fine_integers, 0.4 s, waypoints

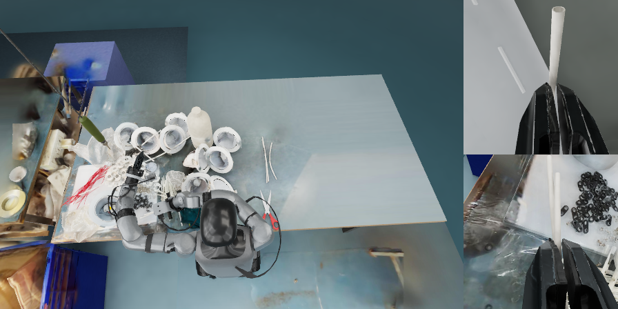R 164 288 70, -4 74 -67, 91 31 29, 5. L 352 332 253, 93 -30 24, 35 44 -83, 4. Camera -129 -23 1151, 46 -2 -89, -4 -100 0
16449,28785,6992,-13307,-21326,-9043,509,35209,33160,25302,-4945,13320,-11159,396

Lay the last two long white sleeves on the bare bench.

22408,19288,16768,-13051,-20763,-8261,0,35198,33187,25318,-4950,13311,-11141,0
